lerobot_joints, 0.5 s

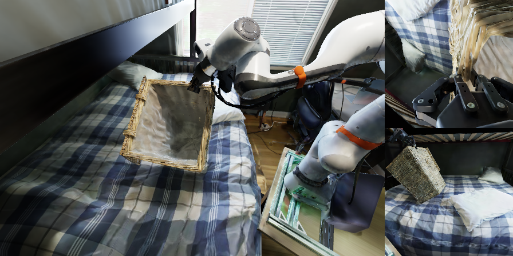R joints 2 -15 18 -119 -31 137 7, 602 155 577, 65 -20 -73, -32 80 -50, 19. Camera 236 659 906, 42 -60 -68, -82 -58 0
{"j1.pos": 1.5, "j2.pos": -15.2, "j3.pos": 17.7, "j4.pos": -119.2, "j5.pos": -31.4, "j6.pos": 137.1, "j7.pos": 6.7, "grip.pos": 23}

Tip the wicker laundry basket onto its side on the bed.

{"j1.pos": 2.8, "j2.pos": -15.4, "j3.pos": 25.9, "j4.pos": -118.9, "j5.pos": -41.8, "j6.pos": 133.6, "j7.pos": 14.4, "grip.pos": 0}
